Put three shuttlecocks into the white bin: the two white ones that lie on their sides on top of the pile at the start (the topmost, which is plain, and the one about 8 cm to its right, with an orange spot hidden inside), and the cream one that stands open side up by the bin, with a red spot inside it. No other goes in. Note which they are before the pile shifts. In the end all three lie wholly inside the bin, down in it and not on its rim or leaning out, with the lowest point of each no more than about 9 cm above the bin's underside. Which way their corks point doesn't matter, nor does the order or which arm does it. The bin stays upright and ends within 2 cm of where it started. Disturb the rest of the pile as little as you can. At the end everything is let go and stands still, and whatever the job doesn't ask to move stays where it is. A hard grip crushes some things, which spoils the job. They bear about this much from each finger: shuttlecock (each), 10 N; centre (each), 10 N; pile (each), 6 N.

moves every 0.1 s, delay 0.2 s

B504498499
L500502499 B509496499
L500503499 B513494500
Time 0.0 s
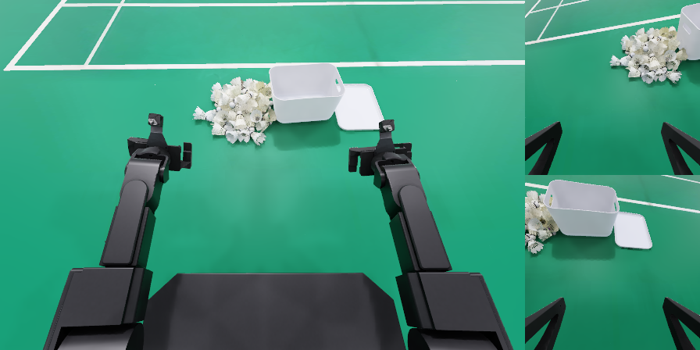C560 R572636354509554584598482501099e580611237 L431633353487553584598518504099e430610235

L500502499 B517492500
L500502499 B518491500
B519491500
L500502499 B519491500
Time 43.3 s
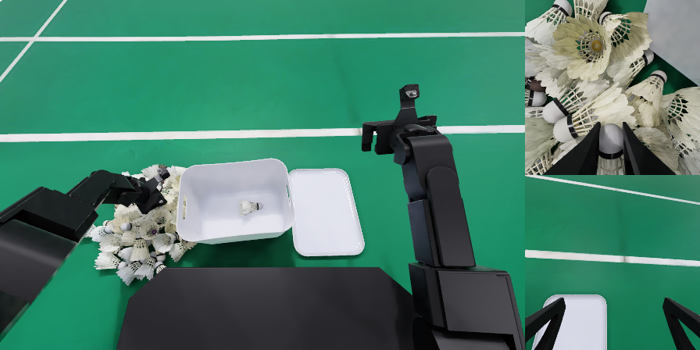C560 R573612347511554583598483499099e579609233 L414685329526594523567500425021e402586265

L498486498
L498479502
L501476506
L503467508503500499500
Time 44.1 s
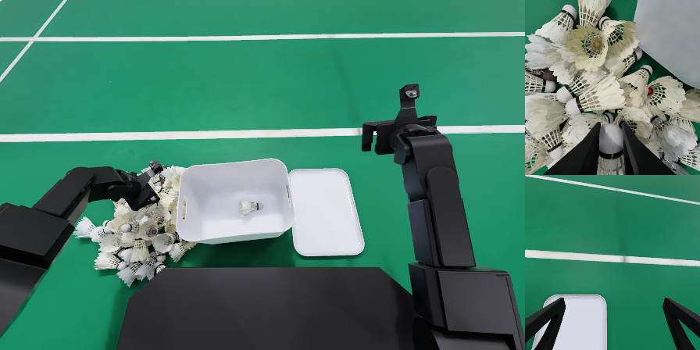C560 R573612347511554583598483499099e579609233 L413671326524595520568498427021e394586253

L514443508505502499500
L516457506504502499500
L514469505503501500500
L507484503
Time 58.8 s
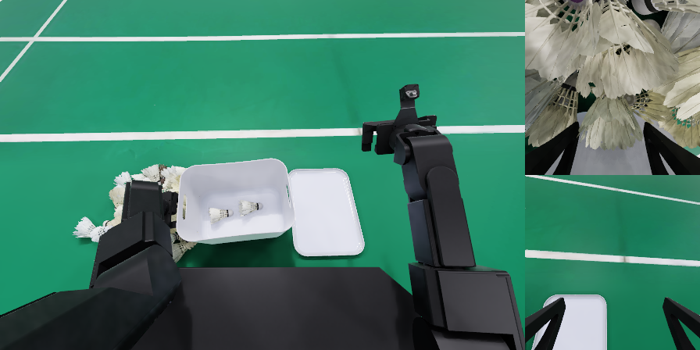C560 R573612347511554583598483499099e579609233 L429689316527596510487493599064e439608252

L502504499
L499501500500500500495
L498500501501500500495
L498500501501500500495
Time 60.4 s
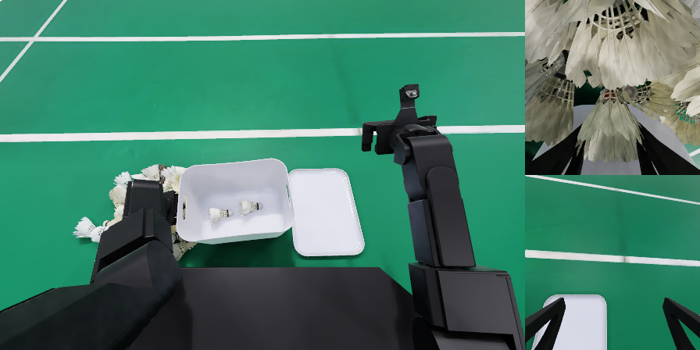C560 R573612347511554583598483499099e579609233 L432687317531594510486494599047e439607253

L487476498500502503500
L483470498501501504500
L480465498501501504500
L481459497504506506500
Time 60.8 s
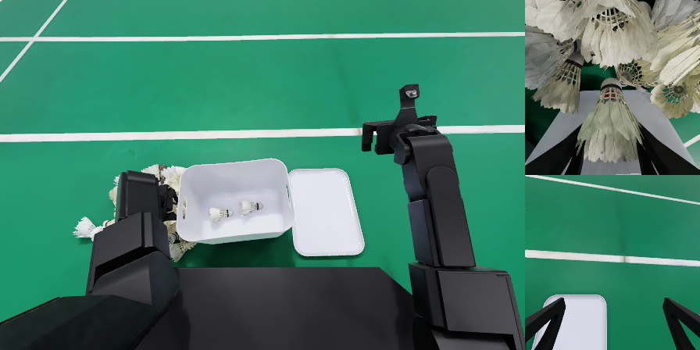C560 R573612347511554583598483499099e579609233 L430677317533594509486495599047e437608250

L483453499508511508500
L488458498510514509500
L492466498511516509500
L498473498511516507500
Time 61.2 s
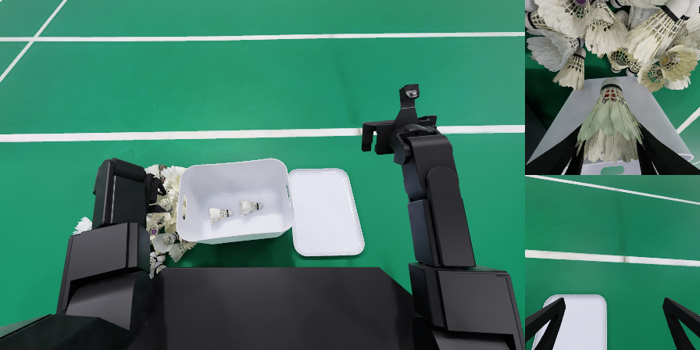C560 R573612347511554583598483499099e579609233 L425660317530594513495488599047e429608245

L500476496511516507500
L501478496511516507500
L502478496511516507500
L502479496510514506500e475493484
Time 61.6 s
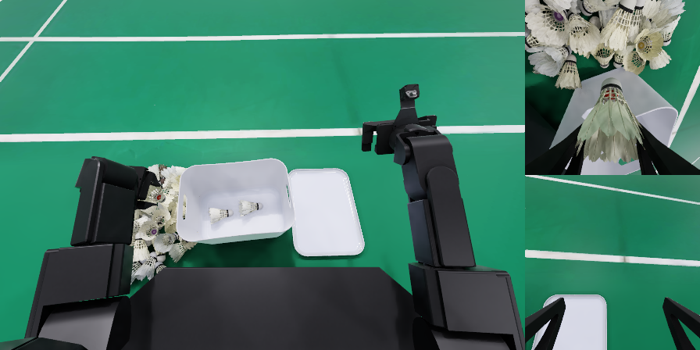C560 R573612347511554583598483499099e579609233 L425647317526594523520471594047e420606237

L502480496509514506500e471490486
L497484495506512507500
L501490496505508504500
L503498495502504502500
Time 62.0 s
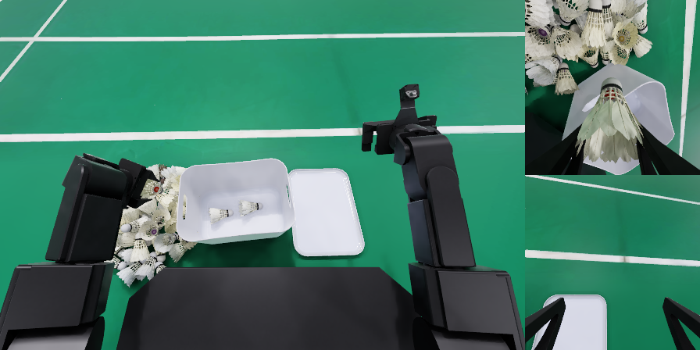C560 R573612347511554583598483499099e579609233 L425639317525592530538462584047e413604233

L502502493e493498495
L501503495e493498497
L499502495
L500502496
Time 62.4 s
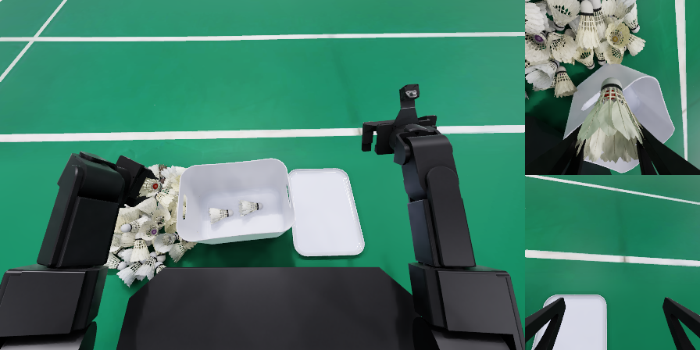C560 R573612347511554583598483499099e579609233 L426638317526591531541460582047e411604232

L500502496
L500503496
L499502497
L500502498
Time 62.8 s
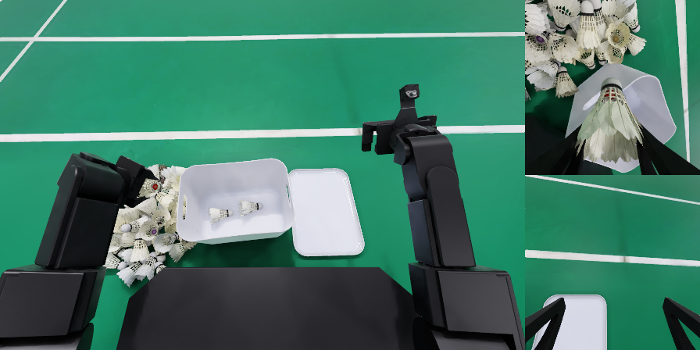C560 R573612347511554583598483499099e579609233 L426638317525592531542461582047e410603232

hold
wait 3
L510501500500504502500
L520501500500507504500
L531501501501511506500
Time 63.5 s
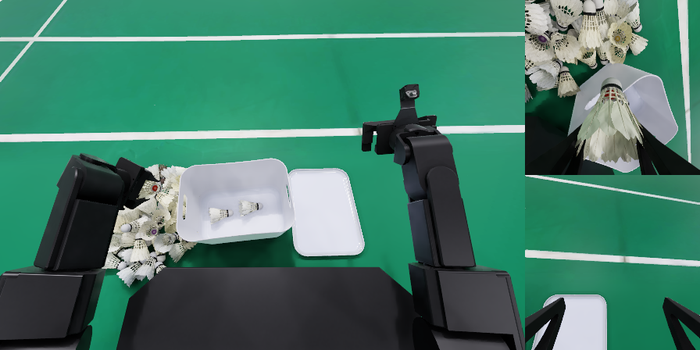C560 R573612347511554583598483499099e579609233 L427638316525592530543461582047e410603232

L537500504502513506500
L534499505501511505500e498497518
L535496507502511505500e498496523
L537493510503514505500
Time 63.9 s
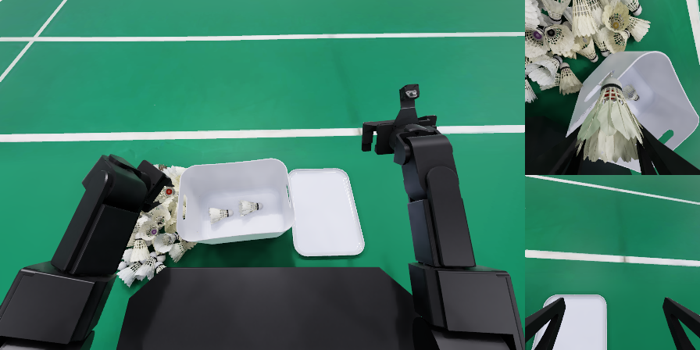C560 R573612347511554583598483499099e579609233 L437640314520594526557467575047e410603234

L533494509503512505500
L534496508502511506500
L538496508502512506500
L539496509502512505500
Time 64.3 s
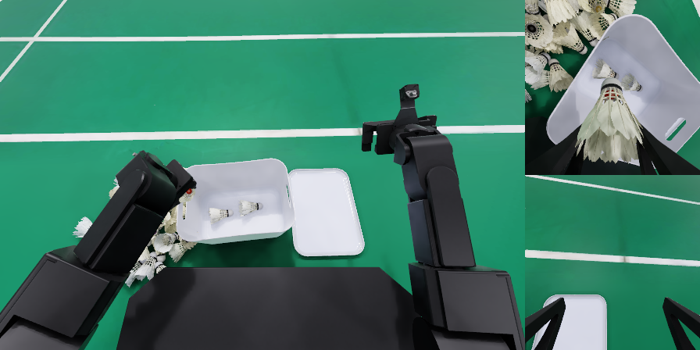C560 R573612347511554583598483499099e579609233 L450640314516596524571472564047e411602241

L538500509502513506500
L538504508501514507500
L529505507500510505500
L523515507500512506500e511497522
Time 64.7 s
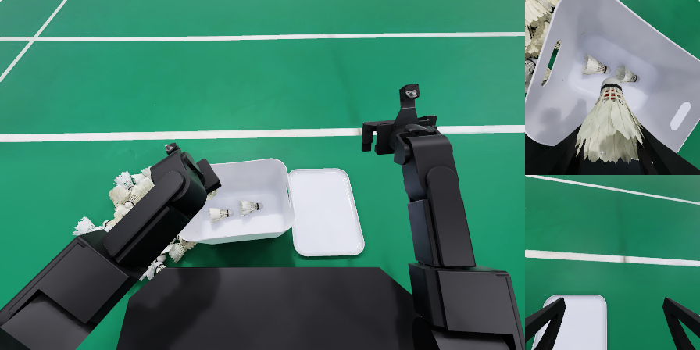C560 R573612347511554583598483499099e579609233 L466640315511597523586479547046e415600251

L519525508500515509500e511497520
L513534505498515509500
L506537506498513508500
L500533504497509506500
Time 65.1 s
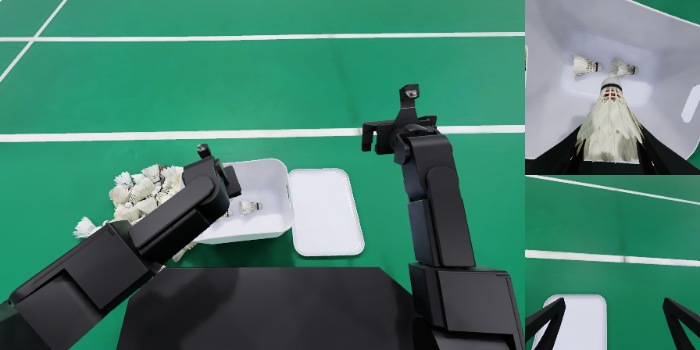C560 R573612347511554583598483499099e579609233 L473646315507597522594486530046e418600257

L499534503497507505500
L501536504498507505500
L501541501497507505500
L501528500497504503500
